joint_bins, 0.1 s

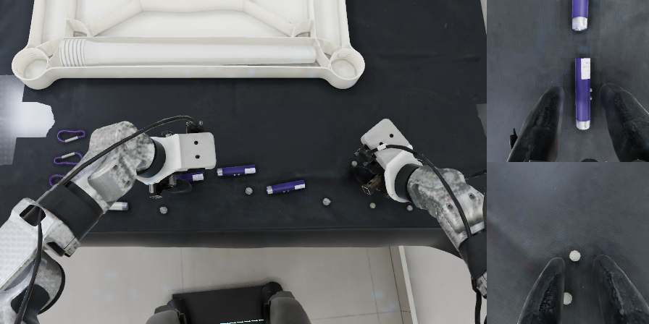R joints -43 -73 43 12 58 29 23, 313 -240 14, 47 32 -82, 56 -83 -1, 22. L joints -80 39 -67 25 -20 32 -58, 323 48 28, -2 -38 -93, -100 -1 2, 31. Camera 149 -8 719, 26 -5 -96, -11 -99 3

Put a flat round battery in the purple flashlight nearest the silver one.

128 129 128 129 127 128 128 72 128 127 128 129 128 127 128 101
